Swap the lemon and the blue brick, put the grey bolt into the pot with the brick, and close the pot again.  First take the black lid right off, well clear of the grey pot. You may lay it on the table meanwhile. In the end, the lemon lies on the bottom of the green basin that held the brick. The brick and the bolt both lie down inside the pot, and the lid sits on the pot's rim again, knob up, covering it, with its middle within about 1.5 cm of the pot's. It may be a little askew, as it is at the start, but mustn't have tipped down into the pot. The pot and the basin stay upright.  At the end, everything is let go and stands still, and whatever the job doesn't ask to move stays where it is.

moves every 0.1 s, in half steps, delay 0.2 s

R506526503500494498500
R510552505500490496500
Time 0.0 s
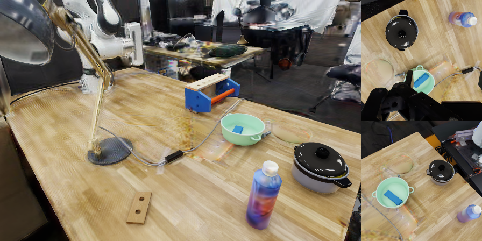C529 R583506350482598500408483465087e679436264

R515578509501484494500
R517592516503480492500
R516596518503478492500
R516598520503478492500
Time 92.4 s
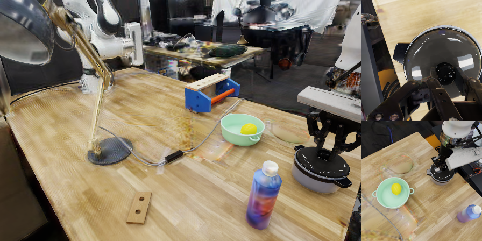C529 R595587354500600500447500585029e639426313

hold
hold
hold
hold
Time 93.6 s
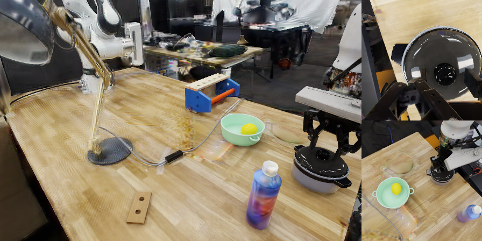C529 R594587355500600499446501584055e638427313

hold
hold
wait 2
R500474502
R500450502
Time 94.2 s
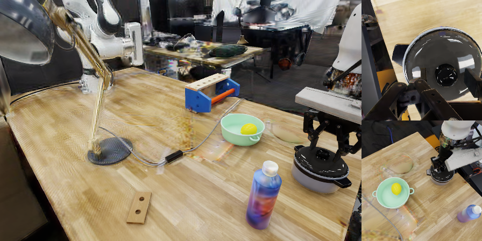C529 R594588354501600499447501585055e639426312

R500412504
R500382504
R502380502
R506390501503500506500
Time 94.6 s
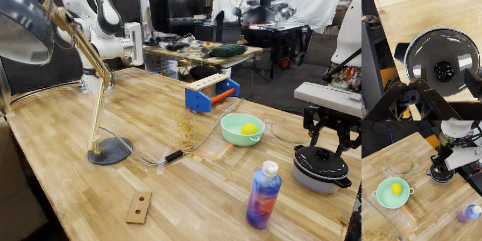C529 R594581355503600498447503585055e645425307

R508426499504500504500
R510458497
R512484497
R514498495
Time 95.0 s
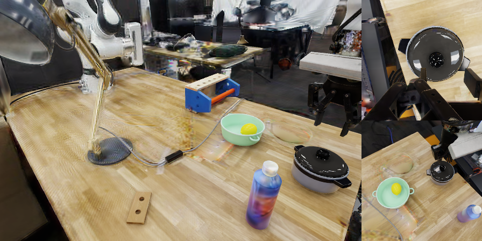C529 R592567355501600499447501585055e656424298

R514502495
R512502497
R508498499
R504496500
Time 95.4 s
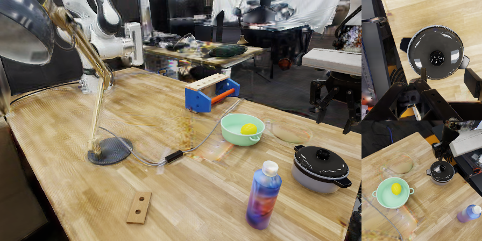C529 R594567355501600499447502585055e658424296

hold
hold
hold
hold
